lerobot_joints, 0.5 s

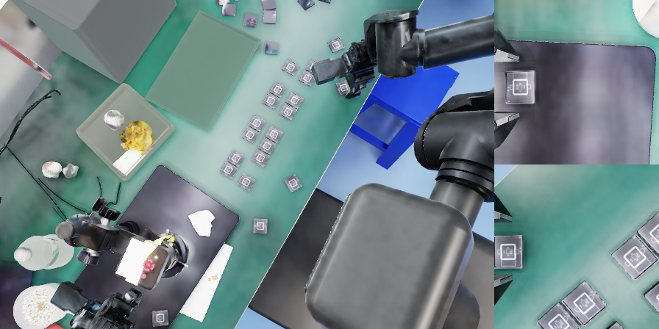R joints 59 -64 -21 -128 -13 59 35, 171 -461 37, 2 2 -100, 71 -70 0, 53. L joints -27 40 -24 -74 112 83 67, 397 320 47, 2 0 -100, -2 -100 0, 53. Camera 225 26 1009, 9 -16 -98, -88 -47 0
{"right_j1.pos": 59.2, "right_j2.pos": -63.7, "right_j3.pos": -21.0, "right_j4.pos": -127.6, "right_j5.pos": -13.0, "right_j6.pos": 59.4, "right_j7.pos": 35.1, "right_grip.pos": 50, "left_j1.pos": -27.1, "left_j2.pos": 40.0, "left_j3.pos": -24.4, "left_j4.pos": -74.4, "left_j5.pos": 112.0, "left_j6.pos": 82.7, "left_j7.pos": 66.9, "left_grip.pos": 50}

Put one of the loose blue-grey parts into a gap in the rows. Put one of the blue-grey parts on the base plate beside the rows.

{"right_j1.pos": 57.2, "right_j2.pos": -65.6, "right_j3.pos": -17.7, "right_j4.pos": -125.4, "right_j5.pos": -12.9, "right_j6.pos": 58.8, "right_j7.pos": 34.6, "right_grip.pos": 49, "left_j1.pos": -32.1, "left_j2.pos": 42.5, "left_j3.pos": -33.5, "left_j4.pos": -72.1, "left_j5.pos": 112.6, "left_j6.pos": 78.6, "left_j7.pos": 61.8, "left_grip.pos": 49}
